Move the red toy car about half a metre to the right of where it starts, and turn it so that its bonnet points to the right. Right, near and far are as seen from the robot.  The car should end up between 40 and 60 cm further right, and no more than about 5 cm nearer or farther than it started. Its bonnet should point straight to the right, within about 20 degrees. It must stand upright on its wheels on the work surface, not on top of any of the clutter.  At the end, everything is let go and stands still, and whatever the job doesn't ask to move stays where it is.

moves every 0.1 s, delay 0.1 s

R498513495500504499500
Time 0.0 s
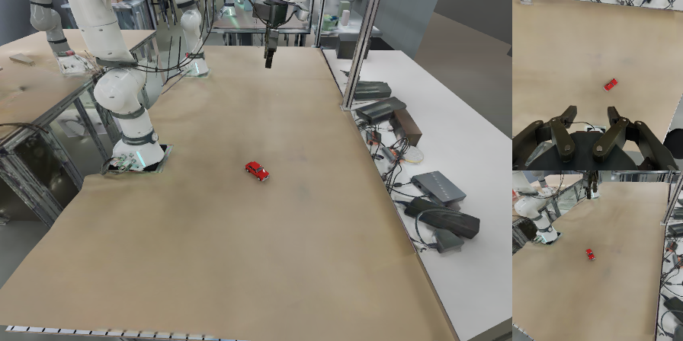C544 R509582468488599501504501400065e399517464

R496526489500507499500
R495537484500511498500
R492542481500513498500
R489542481500514497500
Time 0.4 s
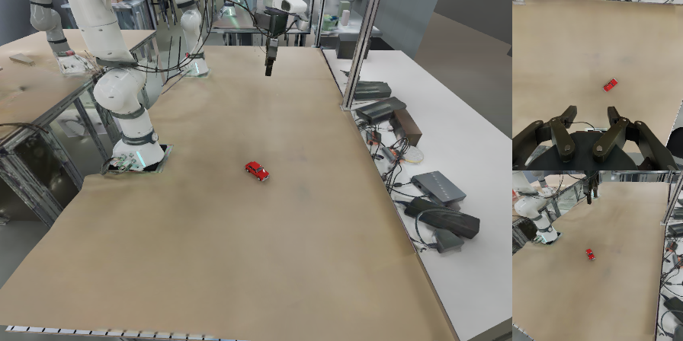C544 R510591464488599501497501400065e398516463

R486540482500515497500
R485537484500515496500
R484536484500515496500
R485536485500515496500
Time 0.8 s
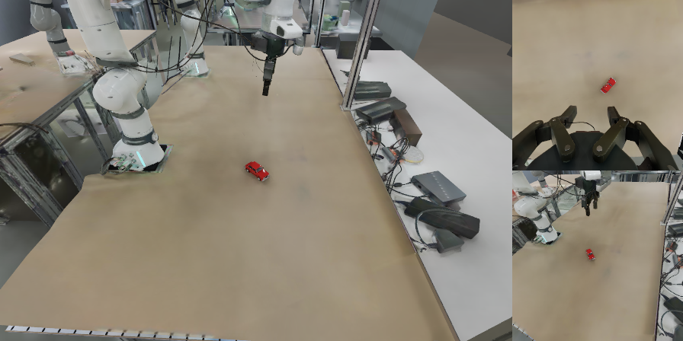C544 R508605458489599502485500401065e397516463

R485537485500515496500
R486537485500515496500
R487537485500515496500
R487537486500515496500
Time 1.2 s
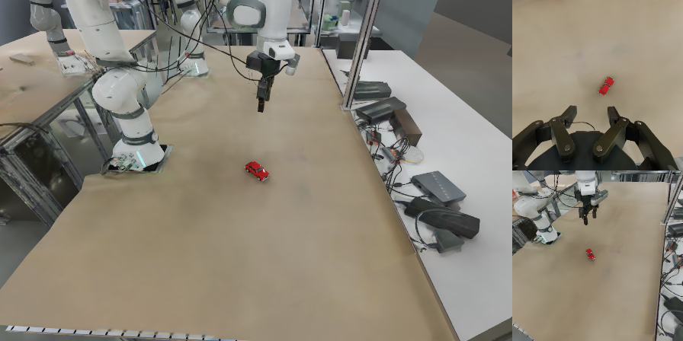C544 R506619454491600502472500404065e396516462

R488537486500515496500
R489537486500515496500
R490538486500515497500
R492539487500515497500
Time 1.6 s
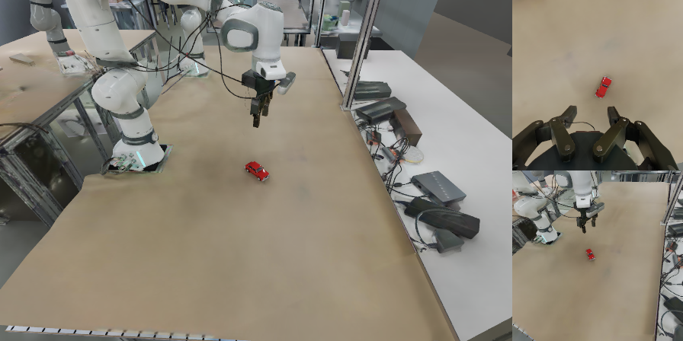C544 R503631449494600502460500408065e396516461

R494541487499515497500
R496544487499515497500
R496546487499515498500
R497548487499515498500
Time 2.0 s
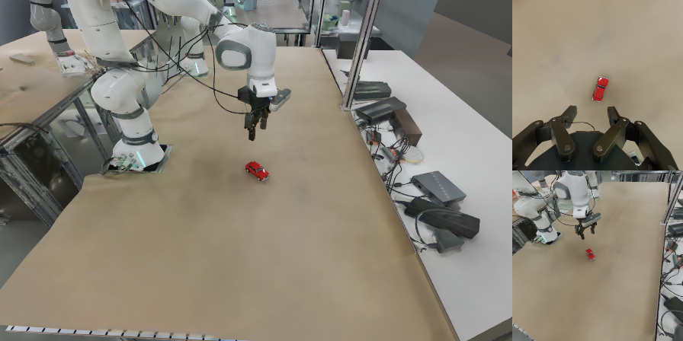C544 R501644446497600502448500415065e399517460

R498547487499515498500
R499544488499514498500
R499532491499511499500
R500526493499510499500
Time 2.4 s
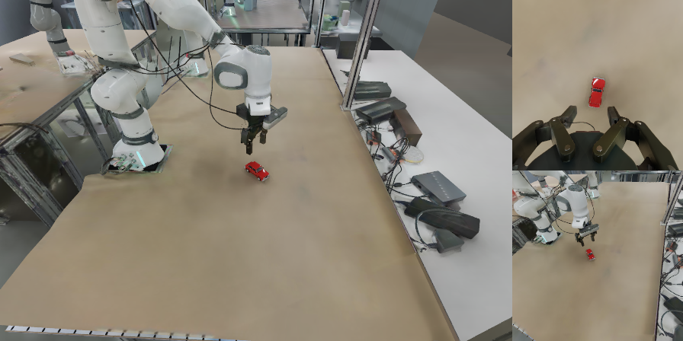C544 R500657443498600502438500421065e405518459

R501521494499509499500
R501519495499508498500
R501518495499507498500
R501516495499506499500
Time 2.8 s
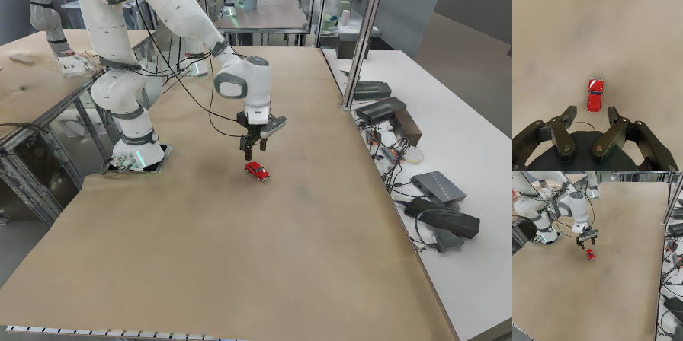C544 R500663442499600501433500425065e409520458

R500514495499506499500
R501512495499506499500
R501511496499505499500
R501511496499505499500
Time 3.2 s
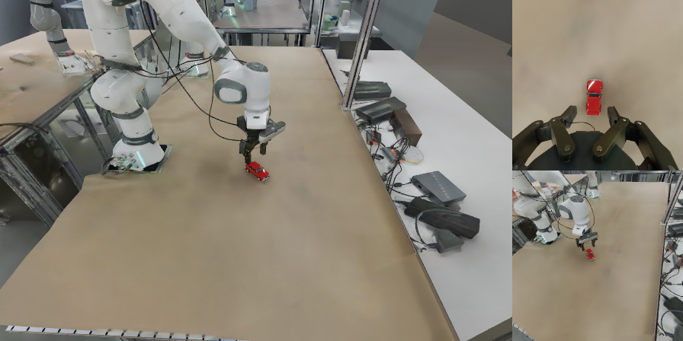C544 R499667442499600501431500428065e412521458

R501510496499504499500
R501507496499504499500
R501504496499503499500
R501502497499503499500
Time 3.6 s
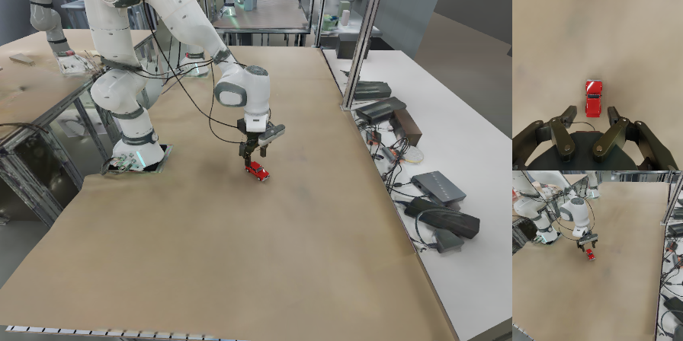C544 R499669441499600501429500429065e413522458

R501501497
R501500497
R501500497
R500501498
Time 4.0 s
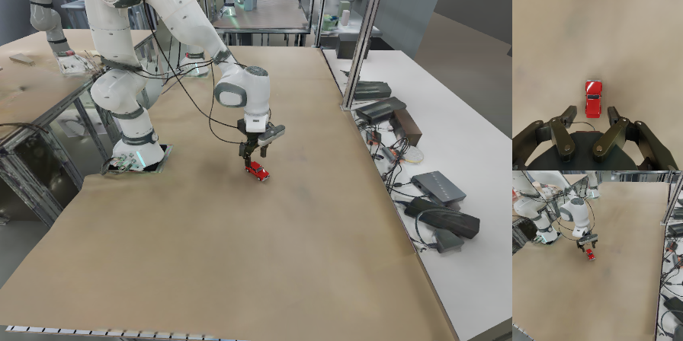C544 R500669441499600501428500430065e413522458

hold
hold
hold
hold
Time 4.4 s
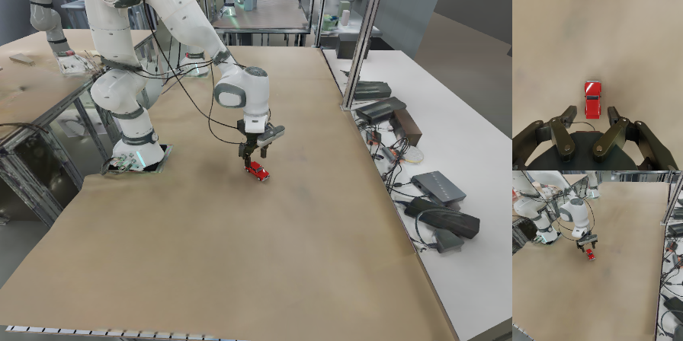C544 R500670441500600500427500431065e413522458

hold
hold
hold
hold
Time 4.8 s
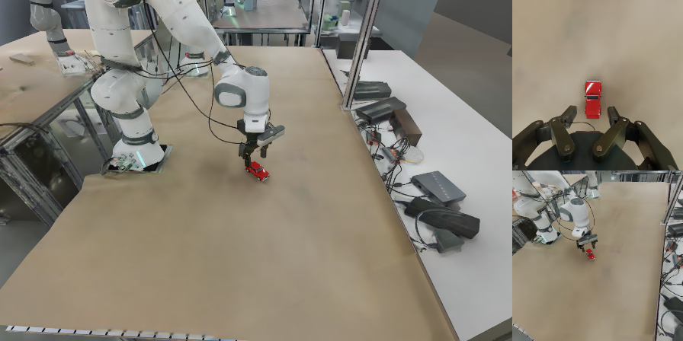C544 R500670441500600500428500431065e414522458

hold
R501508499
R502516499500501500500
R502521498
R502518499
R502517499
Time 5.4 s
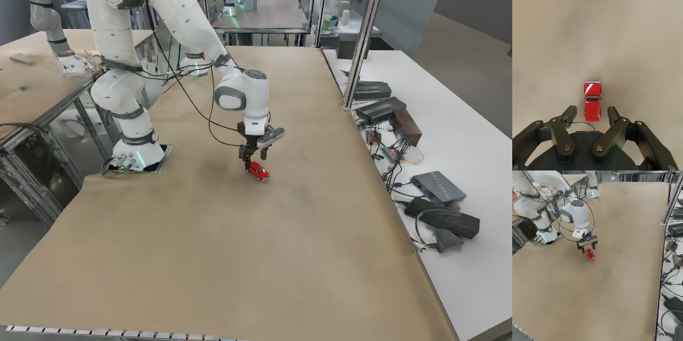C544 R500674440500600500427500431065e416523457

R502514500
R503511500
R503510500
R504510500
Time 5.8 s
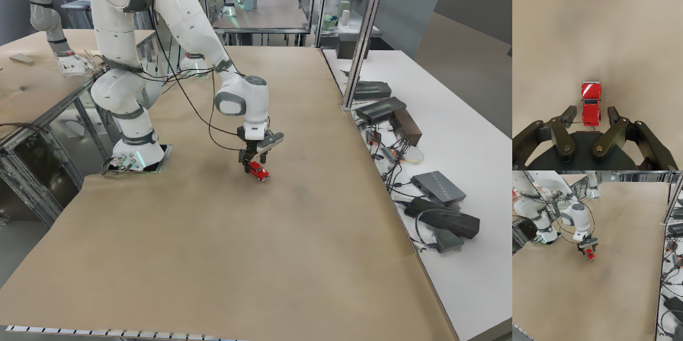C544 R499677440500600499427499431065e419525457

R504511500
R504511500
R504508500
R504505500
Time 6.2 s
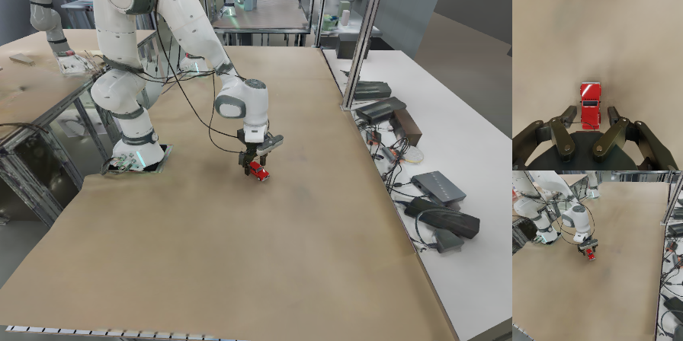C544 R499680440500600499427499431065e421526457

R505502500
R505500500
R505500500
R503501501
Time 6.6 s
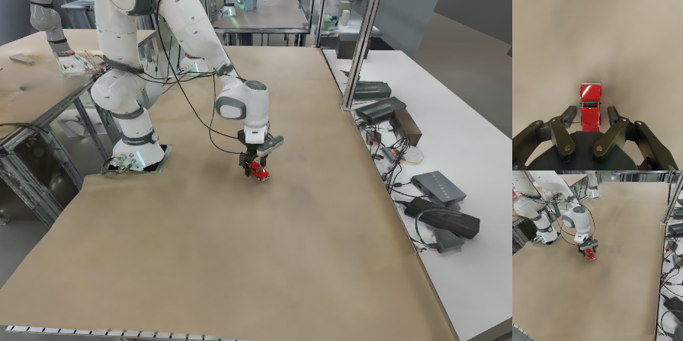C544 R500680440500600499427500431065e422526457

hold
hold
R499500502
R499499502
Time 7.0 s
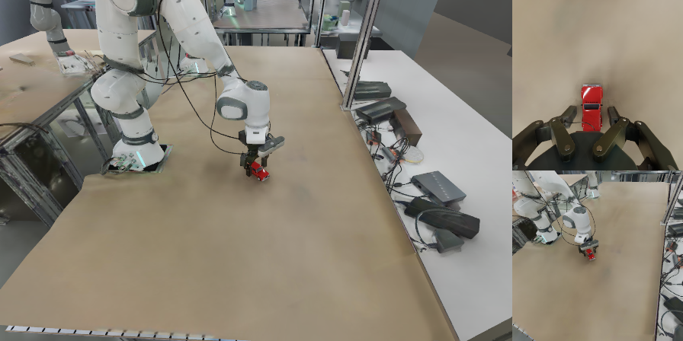C544 R501681440500600499427499431065e422527457

R499499502
R498499502
R499499502
R499499501
hold
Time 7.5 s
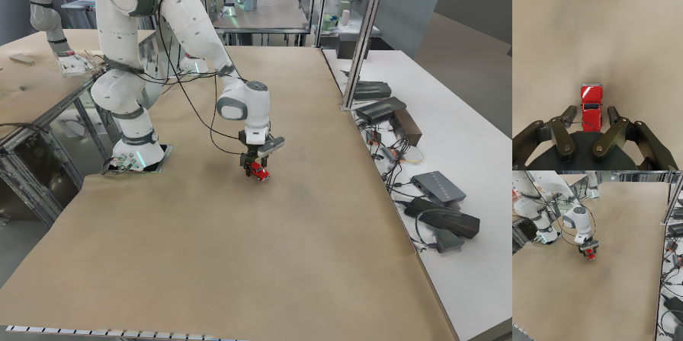C544 R500681440500600500427500432065e423527457

hold
R500499501500500500460
R500499501500500500460
R499499500500500500460
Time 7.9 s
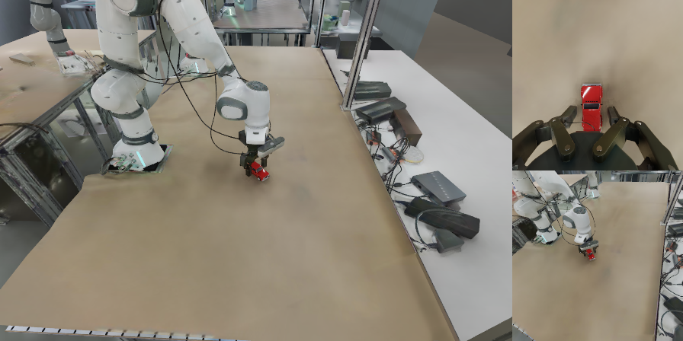C544 R500681440500600500427500432054e423527457

R499499500500500500460
R499499500500500500460
R499499500500500500462
R499499500500500500462
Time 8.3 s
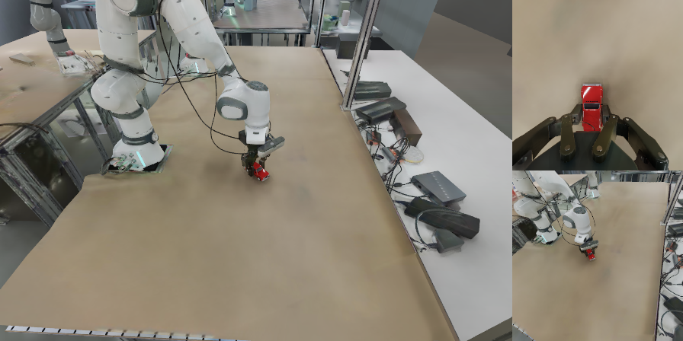C544 R500681440500600500427500432039e423527457

R499499500500500500462
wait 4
R499487500
R499476500
R500466500
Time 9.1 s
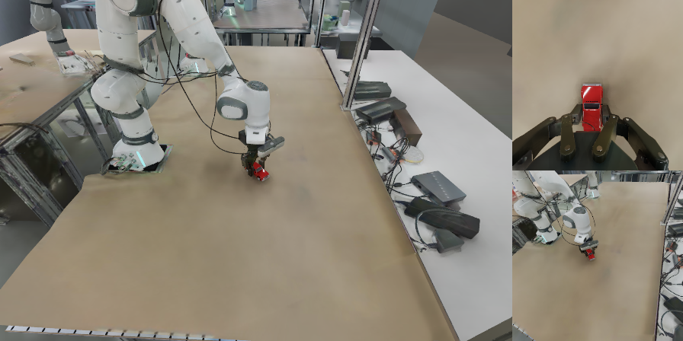C544 R500680440499600500427499432039e421526457

R501460499
R500464499
R500472499
R499483498
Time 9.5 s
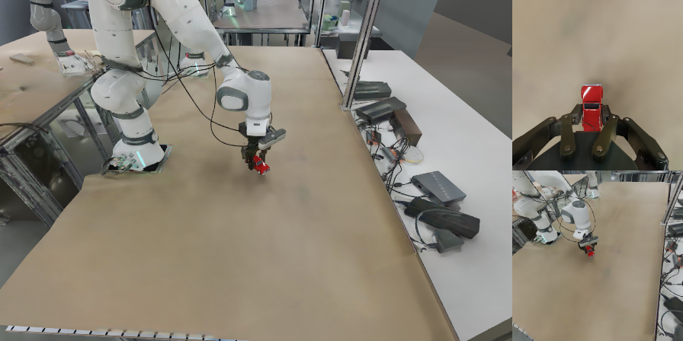C544 R501670441499600501427500432039e416523457

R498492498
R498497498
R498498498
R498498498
